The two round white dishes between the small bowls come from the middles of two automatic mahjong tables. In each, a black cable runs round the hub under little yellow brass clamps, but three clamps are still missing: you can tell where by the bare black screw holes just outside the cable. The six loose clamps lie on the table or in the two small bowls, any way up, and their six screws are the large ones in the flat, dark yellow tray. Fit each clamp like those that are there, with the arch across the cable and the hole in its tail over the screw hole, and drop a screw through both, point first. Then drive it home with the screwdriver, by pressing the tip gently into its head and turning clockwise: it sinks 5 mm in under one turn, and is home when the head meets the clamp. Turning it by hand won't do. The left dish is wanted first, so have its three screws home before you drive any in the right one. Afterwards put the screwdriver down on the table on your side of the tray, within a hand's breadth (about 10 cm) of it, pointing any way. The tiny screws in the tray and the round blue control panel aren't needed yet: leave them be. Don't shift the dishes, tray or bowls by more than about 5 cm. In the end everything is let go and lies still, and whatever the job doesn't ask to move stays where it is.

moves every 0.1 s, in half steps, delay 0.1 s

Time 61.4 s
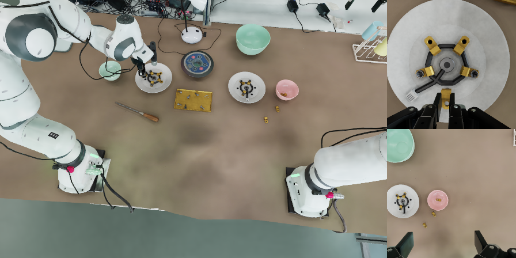C567 R649638423499600498599500488088e636591309 L436747434501600500514500401015e388602359

L513500501
L510498502
L511498500
L509498499
L506498500
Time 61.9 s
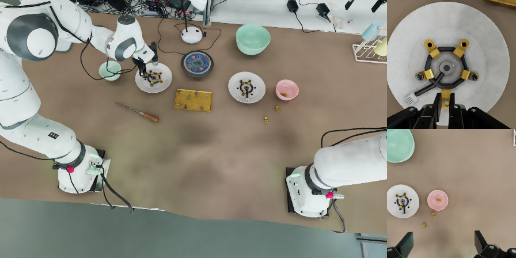C567 R649638423499600498599500488088e636591309 L437747434502600500513500401015e388603360

hold
hold
L495502502
hold
hold
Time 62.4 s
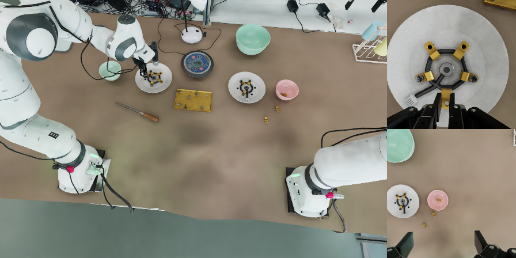C567 R649638423499600498599500488088e636591309 L438747435502600500514500401015e388603360

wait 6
L500504500
L500510500
L500510500
L498516499
L498518499
L497514501
